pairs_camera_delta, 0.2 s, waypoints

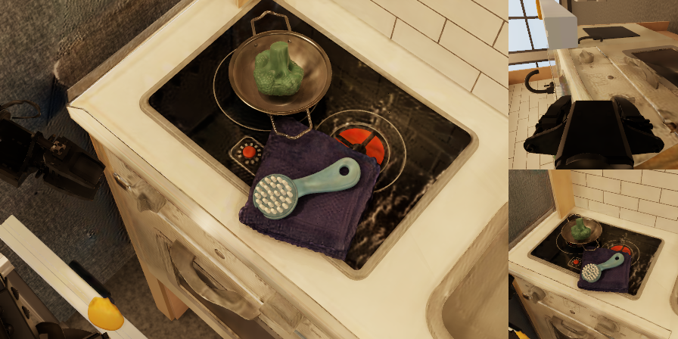R -156 9 689, 86 50 10, -27 27 93, 51. Camera 612, 0 -46 -89

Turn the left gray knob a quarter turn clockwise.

position x=+0 y=+6 z=+14 rotation rx=-3.0 ry=+3.6 rz=-3.5 grip=-1
